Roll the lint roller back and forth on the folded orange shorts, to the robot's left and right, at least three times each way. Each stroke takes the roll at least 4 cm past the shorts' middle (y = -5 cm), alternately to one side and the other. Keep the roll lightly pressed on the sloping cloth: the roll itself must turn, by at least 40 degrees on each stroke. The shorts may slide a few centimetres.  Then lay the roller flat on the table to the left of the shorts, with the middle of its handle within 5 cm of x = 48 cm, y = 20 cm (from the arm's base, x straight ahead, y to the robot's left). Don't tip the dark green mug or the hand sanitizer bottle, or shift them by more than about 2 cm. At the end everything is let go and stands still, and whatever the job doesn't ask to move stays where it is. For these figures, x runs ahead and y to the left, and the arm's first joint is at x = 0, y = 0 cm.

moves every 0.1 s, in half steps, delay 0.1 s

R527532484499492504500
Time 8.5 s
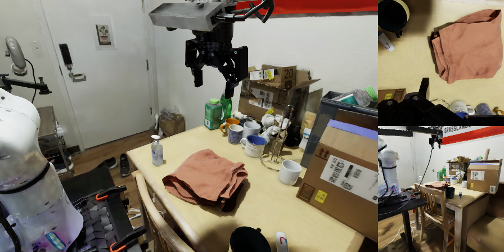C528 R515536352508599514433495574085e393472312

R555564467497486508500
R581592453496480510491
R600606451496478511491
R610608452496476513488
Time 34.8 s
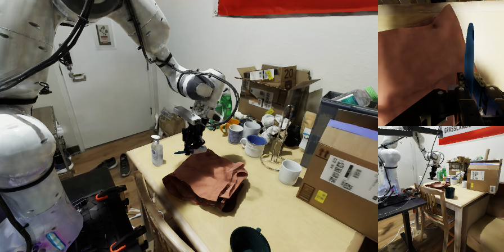C528 R499620409468592479445500584010e439487369

R465464581506520487491
R465464585507522485491
R467468584507522485491
R469470584507522485491
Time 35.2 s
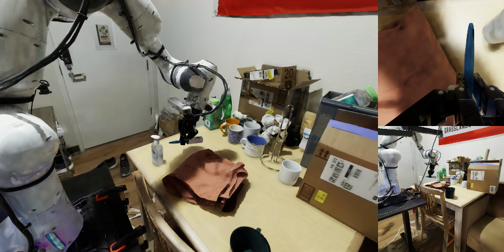C528 R493614422471594484454501589010e434485368

R469472584509522485491
R471472582509522485491
R467480584509524485491
R465490585507524485491
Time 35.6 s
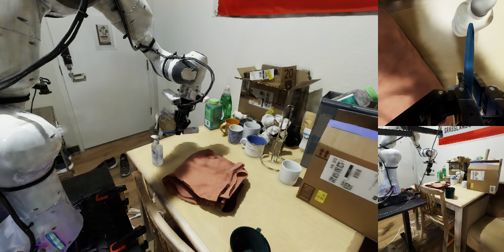C528 R488609434475596490464501593010e430483368

R466498579507522485491
R469532560506518489491
R473562540505512493491
R482570521503508494491
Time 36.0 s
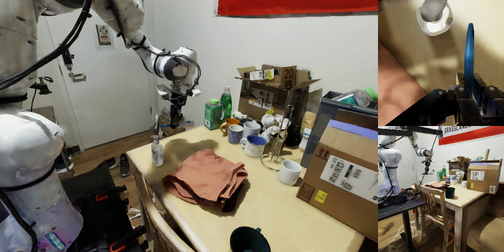C528 R480611444480598495473499596010e428483370

R488588510501506496491
R490598508501504496491
R492590509
R492596509
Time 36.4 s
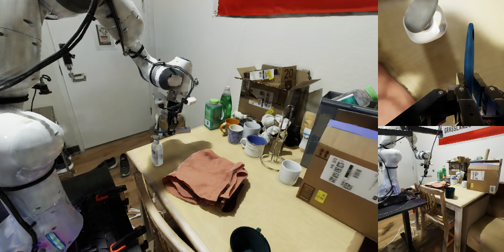C528 R478621443480598495475500597010e428485373

R490600508
R492590509
R493586507
R497578508
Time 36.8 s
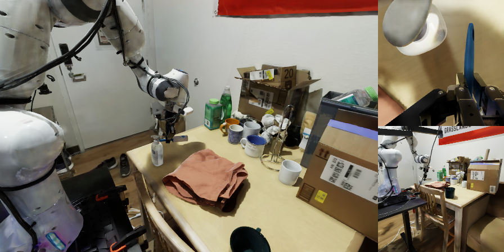C528 R475633443481598494476501597010e429489378

R499570508
R499564508504496499491
R501554508504496499491
R503548507504496499491
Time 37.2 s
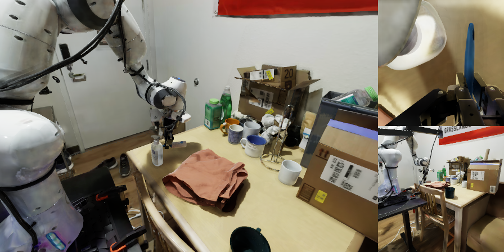C528 R474640443481598494477501597010e430493382

R505542507504496501490
R507538507504496501490
R507538507504494501490
R508538510504494499490
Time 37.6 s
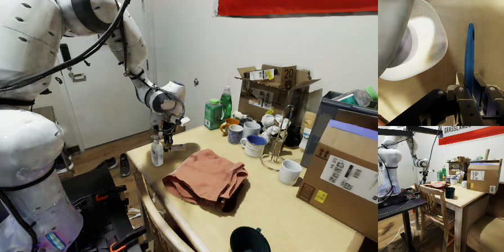C528 R473644442481598494477502597010e431495384

R508538512504496499490
R508532512504496501490
R508526512504496501490
R510520514506496501490
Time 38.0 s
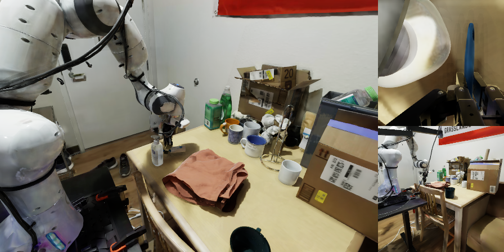C528 R473646442482598494477502597010e431496384

R510518514506496501490
R510518514506494501490
R510518514504494501490
R508516512
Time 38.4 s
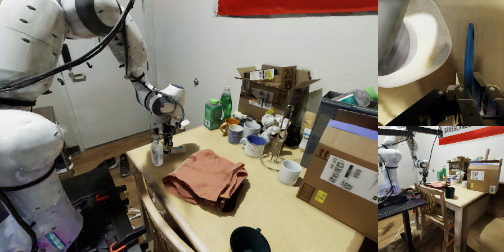C528 R473647443481598495475500597010e432497385

R506514509
R505508509
R501504504
hold
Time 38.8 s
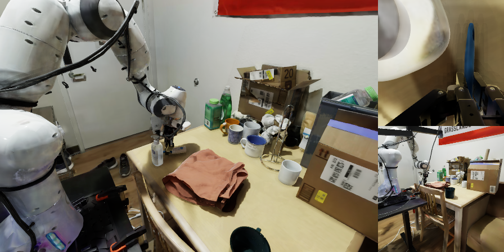C528 R474649444481598495474500597010e433498385

hold
hold
hold
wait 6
R498498498500500500517
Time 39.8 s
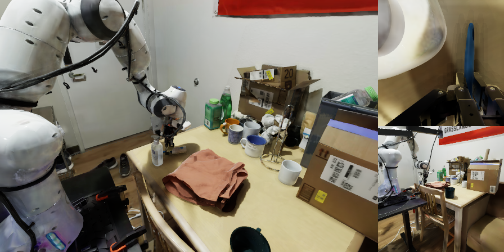C528 R474649444481598495474500597010e433498386

R498498498500500500517
R498498498500500500517
R498498498500500500508
hold
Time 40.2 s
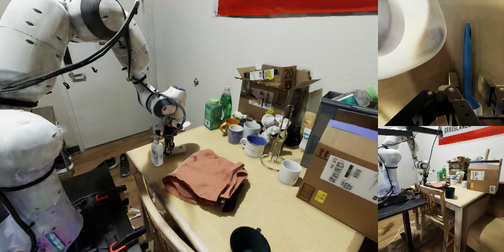C528 R474649444481598496474500597028e433498386

hold
hold
hold
hold
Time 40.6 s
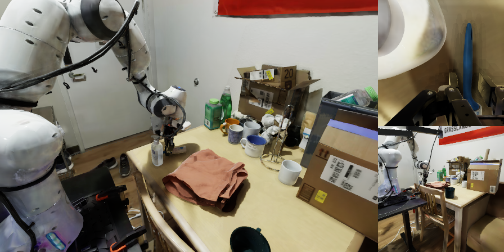C528 R474649444481598495474500597028e433497385

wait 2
R504460503
R511424506
R518386511500500500525
R523362510498500500525
R527350511496500499540
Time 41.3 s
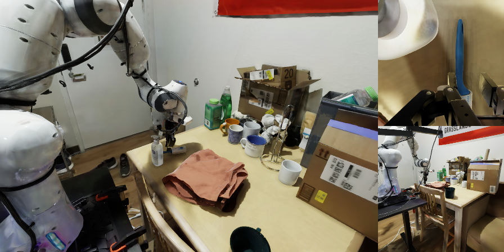C528 R476637447481598498474497597039e432493381

R528350513494502499540
R521396508492502499537
R514442502490502498528
R509484497490502498519
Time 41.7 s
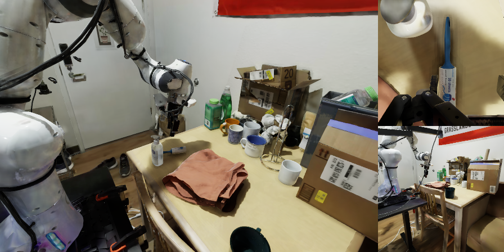C528 R479618449480598500474495596076e429486374

R507504495488502498509
R509508497490502496500
R511508498490502496500
R510508502492502497500
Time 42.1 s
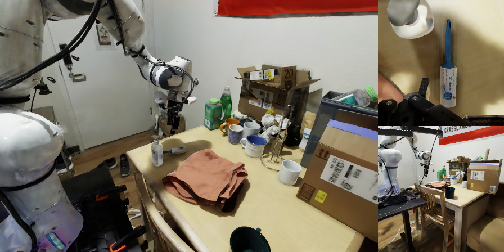C528 R479618448481598498474497597086e429485373

R510506504494502499500
R507504505
R505502505
hold
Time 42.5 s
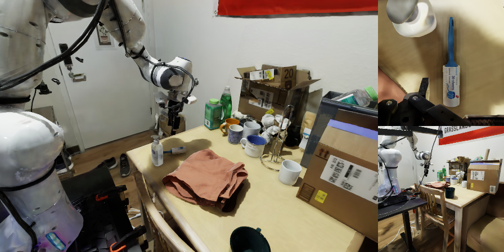C528 R480619448481598496475500597086e429486374

hold
hold
hold
hold
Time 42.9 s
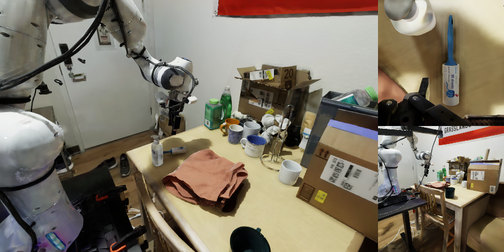C528 R480619449481598495475500597086e429487375

hold
hold
hold
hold
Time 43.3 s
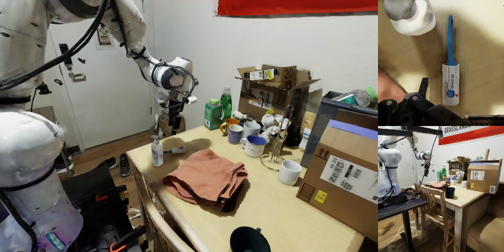C528 R480619449481598495475500597086e429487375

hold
hold
hold
hold
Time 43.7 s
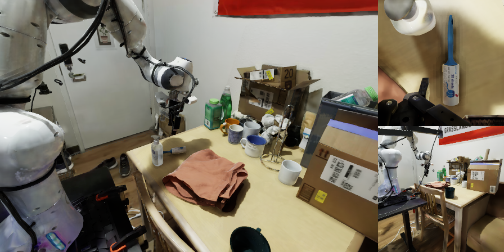C528 R480619449481598495475500597086e429487375

hold
hold
hold
hold
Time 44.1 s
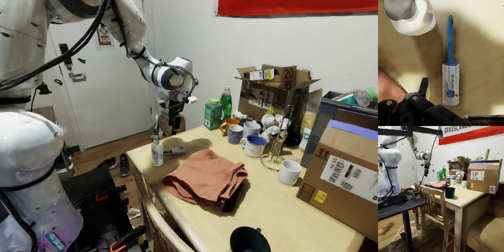C528 R480619449481598495475500597086e429487375

done
